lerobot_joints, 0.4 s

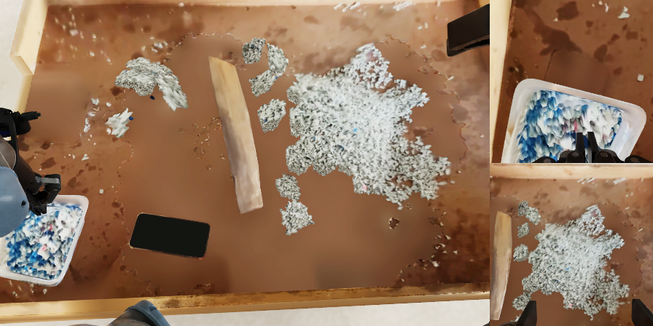R joints -71 -54 -112 -77 81 15, 380 -307 433, 49 0 -87, 1 -100 1, 88. L joints -54 -78 -138 -54 90 24, 343 330 97, 0 0 -100, 19 -98 0, 7. Camera 67 6 767, 46 -6 -89, -7 -100 3
{"right_j1.pos": -71.2, "right_j2.pos": -53.8, "right_j3.pos": -111.8, "right_j4.pos": -76.6, "right_j5.pos": 81.0, "right_j6.pos": 15.1, "right_grip.pos": 100, "left_j1.pos": -54.5, "left_j2.pos": -77.7, "left_j3.pos": -138.3, "left_j4.pos": -54.2, "left_j5.pos": 90.1, "left_j6.pos": 24.3, "left_grip.pos": 8}

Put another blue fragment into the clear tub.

{"right_j1.pos": -71.2, "right_j2.pos": -53.8, "right_j3.pos": -111.8, "right_j4.pos": -76.6, "right_j5.pos": 81.0, "right_j6.pos": 15.1, "right_grip.pos": 100, "left_j1.pos": -48.7, "left_j2.pos": -80.3, "left_j3.pos": -145.0, "left_j4.pos": -44.9, "left_j5.pos": 90.2, "left_j6.pos": 30.1, "left_grip.pos": 0}
